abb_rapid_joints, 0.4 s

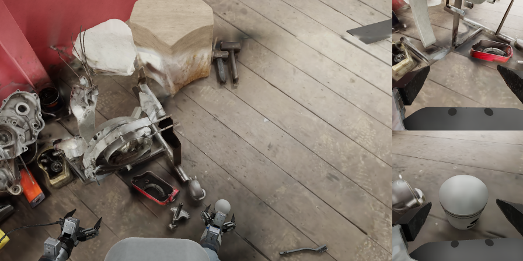R joints -76 74 -11 82 33 9 51, 373 -177 51, 77 -28 -58, -34 -94 0, 101. L joints 119 -61 -48 -115 -26 7 16, 304 325 229, 80 -23 -56, -26 -96 1, 101. Camera 29 -44 1500, 44 -1 -90, 2 -100 2
T_ROB_R: MoveAbsJ [-76.3,74.0,-10.8,82.2,32.5,9.5,50.9], vmax, fine, tool0;
T_ROB_R: g_MoveTo 101.4;
T_ROB_L: MoveAbsJ [118.9,-61.1,-48.4,-115.2,-25.5,6.6,15.9], vmax, fine, tool0;
T_ROB_L: g_MoveTo 101.4;

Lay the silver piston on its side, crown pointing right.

T_ROB_R: MoveAbsJ [-74.1,73.2,-12.5,80.3,34.6,10.7,51.1], vmax, fine, tool0;
